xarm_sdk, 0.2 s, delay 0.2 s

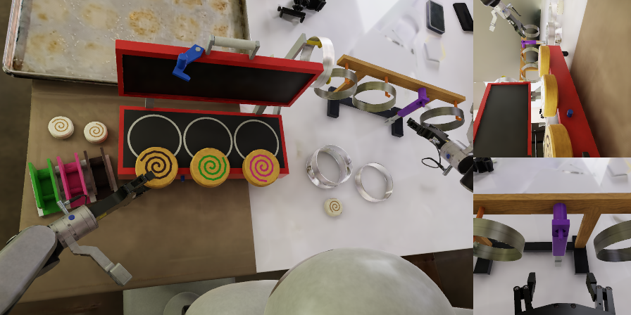R 461 -621 178, 76 -20 -62, -26 -96 0, 69. L 336 169 104, 53 -84 -13, -11 9 -99, 69. Camera 153 203 864, 29 -31 -91, -11 -95 29
right.set_servo_cartesian([461.1, -621.0, 178.4, -179.6, -51.8, -15.6])
right.set_gripper_position(843)
left.set_servo_cartesian([335.6, 169.3, 103.6, -97.7, -2.5, -147.6])
left.set_gripper_position(842)

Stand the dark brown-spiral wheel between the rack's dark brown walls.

right.set_servo_cartesian([461.0, -620.9, 178.4, -179.6, -51.8, -15.6])
right.set_gripper_position(850)
left.set_servo_cartesian([343.9, 166.5, 104.1, -97.8, -2.4, -147.6])
left.set_gripper_position(848)
